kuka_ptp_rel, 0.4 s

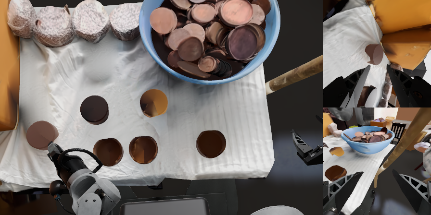R joints -124 -78 153 -122 0 28 80, 264 -408 180, 77 29 -57, 38 -92 4, 82. L joints 142 -93 -82 -136 -88 -46 24, 255 305 90, 63 57 -54, 40 36 84, 47. Camera 109 0 1067, 25 -2 -97, -6 -100 0

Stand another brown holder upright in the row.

L: PTP_REL {A1 -8.46, A2 -2.08, A3 -7.76, A4 9.51, A5 -4.17, A6 6.49, A7 -0.98}
L: GRIP(46.8)
